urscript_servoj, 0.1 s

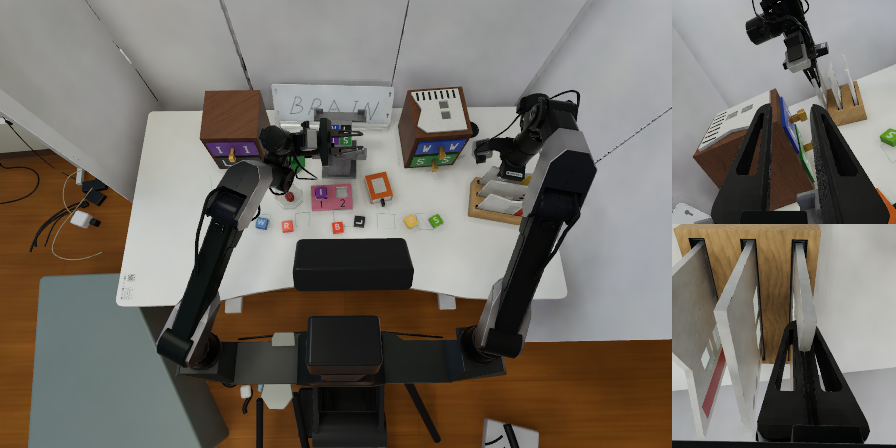R joints -14 134 -116 65 2 -91, 410 -429 115, 0 0 -100, 98 -22 0, 5. L joints -25 152 -96 -87 -67 4, 436 -47 242, -8 -97 21, -90 -2 -43, 28. Camera -10 8 983, 32 0 -95, -2 -100 0
servoj([-0.2424, 2.3406, -2.0216, 1.1393, 0.0364, -1.5948]) # right
rq_move(241) # right
servoj([-0.4425, 2.6524, -1.6752, -1.5156, -1.1712, 0.0659]) # left
rq_move(181) # left

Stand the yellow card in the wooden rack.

servoj([-0.2385, 2.3394, -1.9923, 1.1150, 0.0376, -1.6009]) # right
rq_move(255) # right
